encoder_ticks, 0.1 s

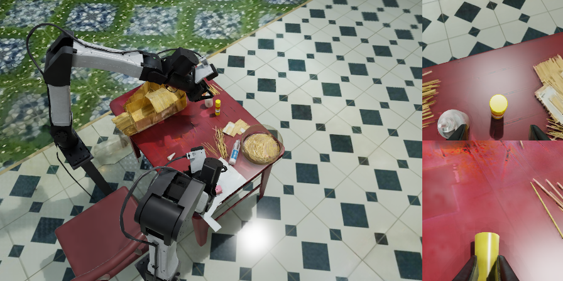R joints 26 106 31 34 -32 -25, 304 -64 13, 35 76 -55, 91 -41 1, 13. L joints -28 111 85 -18 -7 -7, 482 80 146, 69 -23 -69, -31 -95 0, 38. Camera 46 -456 909, 34 41 -84, 77 -64 0
2341,3252,2405,2440,1682,1761,13,1732,3308,3014,1845,1968,1973,38

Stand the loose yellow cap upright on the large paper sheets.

2335,3208,2406,2392,1678,1756,3,1732,3308,3014,1845,1968,1973,38
